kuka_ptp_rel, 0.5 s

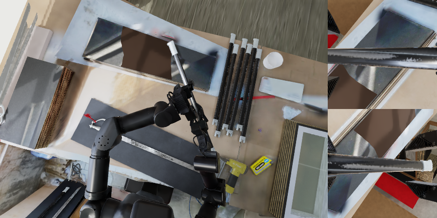R joints -27 -25 24 -125 -2 60 18, 601 -87 228, 83 40 -38, 54 -75 39, 32. L joints 81 166 91 -68 -27 10 -73, 693 18 307, 63 3 -78, -53 74 -40, 59. Camera 417 52 1190, 11 4 -99, 31 -95 0

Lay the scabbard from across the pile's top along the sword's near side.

R: PTP_REL {A1 0.07, A2 0.04, A3 0.07, A4 0.09, A5 0.03, A6 -0.14, A7 -0.09}
R: GRIP(0.0)
L: PTP_REL {A1 0.74, A2 1.08, A3 -0.69, A4 1.69, A5 -0.71, A6 -0.14, A7 1.14}
L: GRIP(51.0)
